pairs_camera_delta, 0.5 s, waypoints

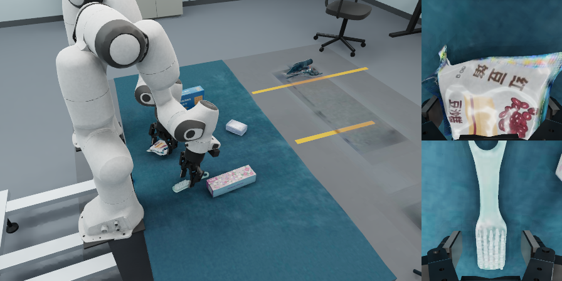R -92 151 1204, -26 83 50, 54 55 -63, 55. L -217 34 1352, -22 83 52, 81 45 -38, 82. Camera 934, 1 -76 -66

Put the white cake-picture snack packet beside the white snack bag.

R: position x=+51 y=-77 z=+34 rotation rx=+0.2 ry=+7.4 rz=+3.7 grip=+25 | L: position x=+2 y=-24 z=-15 rotation rx=+0.1 ry=-0.1 rz=+0.0 grip=-50
